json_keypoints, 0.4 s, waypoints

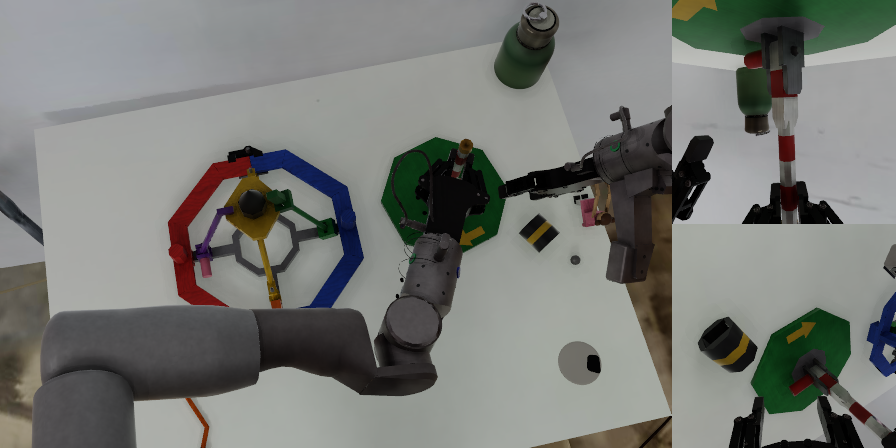R 429 -285 87, 20 48 -86, 3 87 49, 51. L 469 -197 147, 84 -47 -27, 48 87 0, 14. Camera 156 33 960, 31 -6 -95, -21 -98 0
{"right": {"points": [404.9, -342.2, 190.0, 427.7, -315.8, 69.8, 429.5, -254.2, 104.5]}, "left": {"points": [367.3, -141.2, 178.4, 476.8, -182.4, 146.7, 460.3, -212.1, 146.6]}}

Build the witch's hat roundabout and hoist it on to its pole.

{"right": {"points": [374.1, -351.0, 187.5, 391.7, -321.2, 67.1, 425.8, -271.4, 105.8]}, "left": {"points": [367.1, -141.3, 178.4, 473.2, -188.7, 146.7, 463.5, -206.2, 146.7]}}
